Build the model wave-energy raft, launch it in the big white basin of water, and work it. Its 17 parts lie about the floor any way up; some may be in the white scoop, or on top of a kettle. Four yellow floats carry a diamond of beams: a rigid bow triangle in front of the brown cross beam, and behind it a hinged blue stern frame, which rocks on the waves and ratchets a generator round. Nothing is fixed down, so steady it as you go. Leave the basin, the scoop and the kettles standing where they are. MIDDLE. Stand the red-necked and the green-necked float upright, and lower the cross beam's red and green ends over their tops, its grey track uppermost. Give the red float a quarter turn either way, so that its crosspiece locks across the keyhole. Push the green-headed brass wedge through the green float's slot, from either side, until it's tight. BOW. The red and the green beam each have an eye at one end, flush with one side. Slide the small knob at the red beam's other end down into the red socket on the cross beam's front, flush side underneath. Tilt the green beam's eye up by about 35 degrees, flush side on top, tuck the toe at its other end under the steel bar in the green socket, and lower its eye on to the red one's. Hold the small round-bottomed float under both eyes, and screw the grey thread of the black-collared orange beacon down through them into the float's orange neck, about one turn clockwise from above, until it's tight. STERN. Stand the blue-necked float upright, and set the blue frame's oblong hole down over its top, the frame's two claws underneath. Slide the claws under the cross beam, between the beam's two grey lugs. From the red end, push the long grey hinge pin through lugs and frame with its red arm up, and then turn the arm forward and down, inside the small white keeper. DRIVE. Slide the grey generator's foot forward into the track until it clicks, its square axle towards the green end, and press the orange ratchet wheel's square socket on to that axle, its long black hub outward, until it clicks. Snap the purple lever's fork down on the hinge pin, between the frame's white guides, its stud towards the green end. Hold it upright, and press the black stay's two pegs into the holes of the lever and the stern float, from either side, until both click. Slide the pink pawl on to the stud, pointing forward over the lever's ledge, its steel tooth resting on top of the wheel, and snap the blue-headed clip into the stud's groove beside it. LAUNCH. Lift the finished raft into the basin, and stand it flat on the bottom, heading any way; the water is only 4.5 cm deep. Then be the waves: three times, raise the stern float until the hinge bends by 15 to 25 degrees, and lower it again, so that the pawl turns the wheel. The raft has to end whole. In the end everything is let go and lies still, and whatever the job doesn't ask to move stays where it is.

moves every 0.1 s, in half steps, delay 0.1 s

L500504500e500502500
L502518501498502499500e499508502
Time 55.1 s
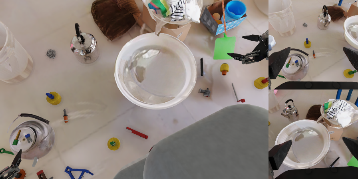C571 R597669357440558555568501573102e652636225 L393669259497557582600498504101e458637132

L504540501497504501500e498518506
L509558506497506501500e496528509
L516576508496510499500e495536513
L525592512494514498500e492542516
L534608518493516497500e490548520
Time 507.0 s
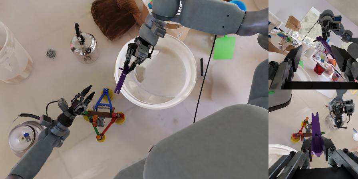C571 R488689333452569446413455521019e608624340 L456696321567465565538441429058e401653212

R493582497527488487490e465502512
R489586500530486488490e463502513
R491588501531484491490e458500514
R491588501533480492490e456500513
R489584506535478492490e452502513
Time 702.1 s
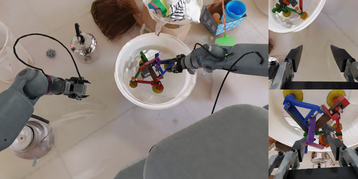C571 R544740367455585527462509408046e644622312 L448721327544587521487529405057e394620229

R516502513500488496500 L532498506506500502500
R516502513500488496500 L535498505506500502500
R514500514499490497500 L527500502
R512502513499490497505 L527500502504502501500
R511504515500488496505 L528500506506502502500
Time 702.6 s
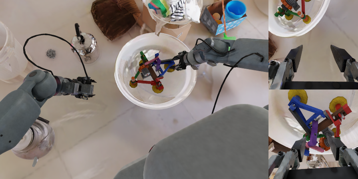C571 R548740370456587521474510404047e644622313 L455721329542587525487533407057e394620230

R511506515498488495500 L535500505506502500500
R511504515498488495500 L535502505506500500500
R511504515500486496500 L533502504506500502500
R508504514499490497500 L529502503
R509506514499490497500 L529502503504502501500
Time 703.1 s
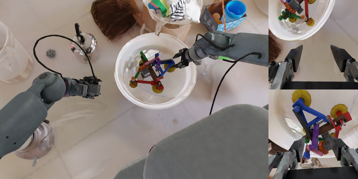C571 R551741372457589515484509402051e642621315 L461721330541586529486537408057e394621231

R509508514500488496500 L528502505506502500500
R511510517500486496500 L533502504506502500500
R509510516498486495500 L533504504506500502500
R512510518498488495500 L535504505
R509506516499490497500 L530502501504502501500
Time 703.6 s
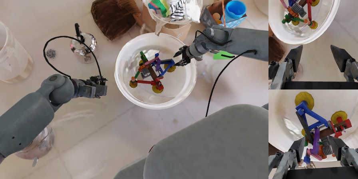C571 R553743375459591509497508400051e639622319 L469722332540585533486542410057e395623233

R509510514500490496500 L526502504
R507512516500488496500 L528504505506500500500
R506512517500486496500 L533506504506500500500
R510512519500486496500 L534506500504502501500e505502519
R511512517498488495500 L535504503506502502500
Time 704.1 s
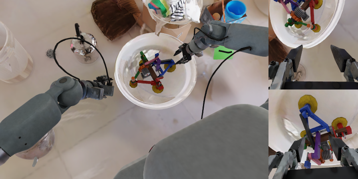C571 R555746378461592504508508401051e636623322 L475722333539584537485545412057e395624236

R509510514498490495500 L526504504
R509510516499490497505 L525506501504502501500
R509512516499488497505 L526506504504500501500
R511514517500488496500 L531508503504500501500
R509514516498486495500 L533508502506502500500
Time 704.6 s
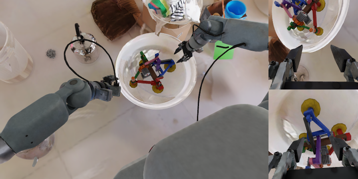C571 R557748381464593499518506402055e631623326 L481723335538583540484549414057e397625240

R511514515498486495500 L533506502506502500500
R509512514500490496500 L528508500
R510512513500492496500 L529506503504500501500
R507512509500490496500e473494520 L528506505506500502500
R506514511500490496500e470494521 L533506502506502502500
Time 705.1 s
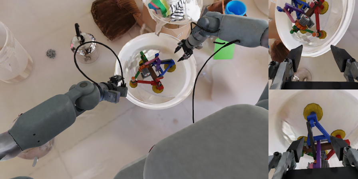C571 R559752384468595494530504405055e625625331 L489724336537581545484553417057e399628244

R508512514500490496500 L532508502
R509512514497490497500 L531508503504502501500
R508512512499492497500 L526506504506500500500
R507516509500492496500 L527508502
R504520506500492496500 L530510501504502501500
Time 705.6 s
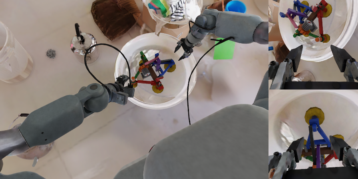C571 R561754387471595491537503407055e620625334 L495726337536580548483556419057e401630248

R502522507499492497500 L531506503506502502500
R506522507499492497500e467504517 L527506502
R506520507499494497500e467502517 L527506502504500501500
R505516509500494496500 L525506503
R503512508500496496500 L522506500504502501500
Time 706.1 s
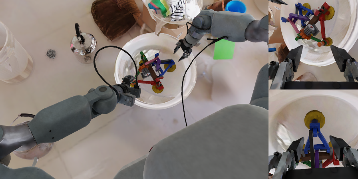C571 R561759389474596489544501410055e613626338 L502727339535579551482559421057e403634253

R499514502 L516504502
R499516497 L516504502502500501500
R499516497 L516504502504500500500
R496514499 L514504501
R496512499 L513506501
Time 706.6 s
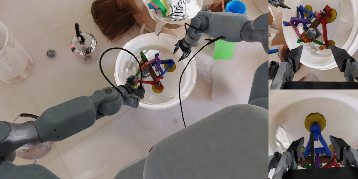C571 R561762389475596488544500410055e611628339 L505728339535577553481561423057e405636255

R496510499 L512504503
R496510499 L509504504502500501500
R494510498 L509502504
R494510498e487500506 L512502503504500501500
R494510500e484500507 L509502504
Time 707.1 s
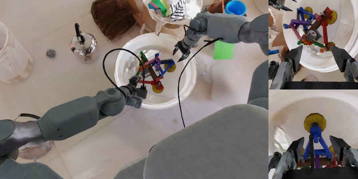C571 R561764388475596488544500410055e609629339 L508728340535577554481562424057e406637257

R497510501 L511504500
R497508501 L511504500
R498510499 L512504503502500501500
R497510497 L509504504
R496512499500498500500 L509504504502500501500
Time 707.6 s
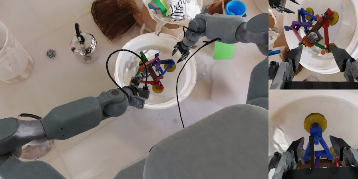C571 R560767388475596488544500410055e607630340 L510729340535576555481563425057e408638258

R496508499 L506504502
R498504499
hold
hold
hold
R493516497500500500490
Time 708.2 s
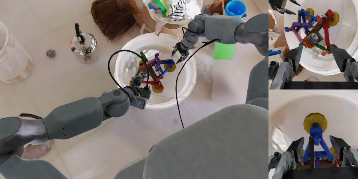C571 R560767388475596488545500411055e606631340 L511729340535576555481563425057e409639259

R489530496501500498490
R486532492501498498493
R491518494
R497514497
R498516499
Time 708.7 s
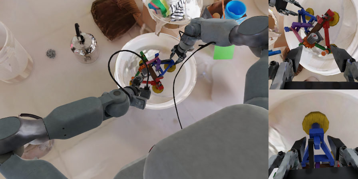C571 R558773387476596488546501411046e603634340 L511729340535576555481563425057e409639259

R496516499
R494512498
R494510500
R494510500
R494510500
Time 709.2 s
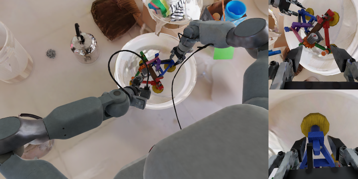C571 R557776387477596488546500411046e602636341 L511729340535576555481563425057e409639259

R496508500
R496504500
R496502500500502500460
R496500500500500500460
R496500500500500500464
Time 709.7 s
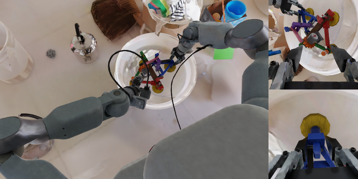C571 R557778387477597488546500411033e601637340 L511729340535576555481563425057e409639259

R496500500500500500470
R496500499500500500470
R496500499500500500470
hold
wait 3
R498484499508500486490
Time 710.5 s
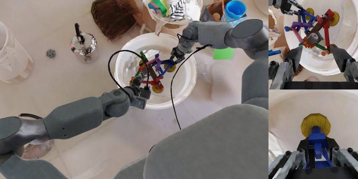C571 R557778387477597488545500411030e600636341 L511729340535576555481563425057e409639259

R500470500515500472490
R494460498517498468490
R495460496517498468490
R493460495517498468490
R492462493518498466490e438450521
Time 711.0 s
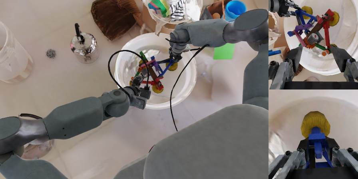C571 R557770387506600504545501411030e597627344 L511729340535576555481563425057e409639259

R494478493510498480490e451464515
R498490499502496494490
R509500499
R510500502
R508500501
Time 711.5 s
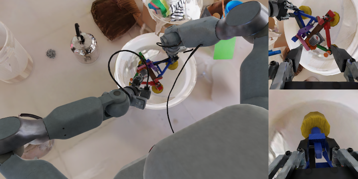C571 R556767386514599508546501411030e591622346 L511729340535576555481563425057e409639259

R508500501
R506500500
R504500501
R504500501
hold
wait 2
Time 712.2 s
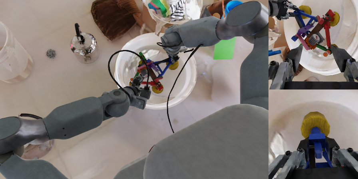C571 R556767387514599508546501411030e592623345 L511729340535576555481563425057e409639259

hold
R502514501492500514490
R504528501485500528490
R511536504482502534490
R510536506482502534490
R506532507485502528490
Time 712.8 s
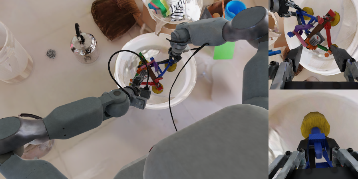C571 R556773386494600497547500412030e597626344 L511729340535576555481563425057e409639259

R503528508488502525490
R503504508499502502490
R502480507512502481490
R487464501517498472490
R484462496519498469490
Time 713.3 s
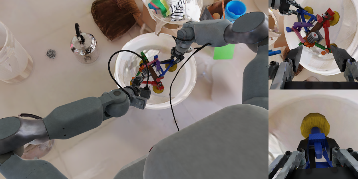C571 R559774387494600497545500411030e597629343 L511729340535576555481563425057e409639259

R483460495518498466490
R482460497518498466490e435456518
R484476498512496481490e453472512
R487490499504496495490
R494500500
